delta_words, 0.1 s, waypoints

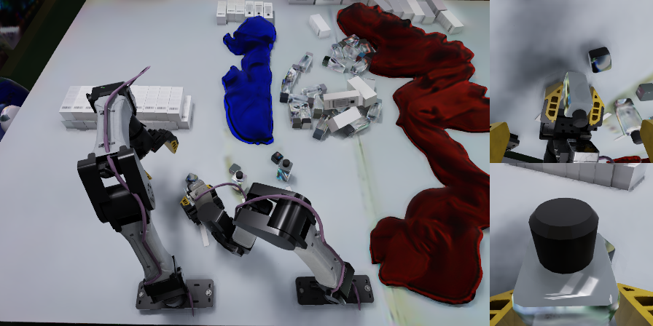R -155 838 389, -55 30 78, 81 -3 59, 54. L -238 713 430, 29 95 -10, 59 -9 81, 93. Camera 867, 0 86 52, 100 0 0

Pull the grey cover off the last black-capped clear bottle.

R left 1 up 5 tipleft 1 open 1 L down 3 tipnear 1 open 1
